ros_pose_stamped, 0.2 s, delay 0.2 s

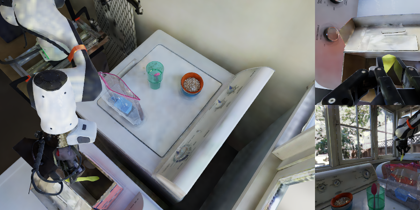R 746 -352 278, 25 -43 -87, -97 -11 -23, 20. Camera 1019 -249 984, -30 33 -89, 74 67 0
pose: {position: {x: 0.7460, y: -0.3517, z: 0.2776}, orientation: {x: 0.702, y: -0.665, z: 0.245, w: 0.071}}
gripper: {position: 0.0205}

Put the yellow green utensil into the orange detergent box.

pose: {position: {x: 0.7489, y: -0.3469, z: 0.2097}, orientation: {x: 0.699, y: -0.670, z: 0.240, w: 0.068}}
gripper: {position: 0.0000}
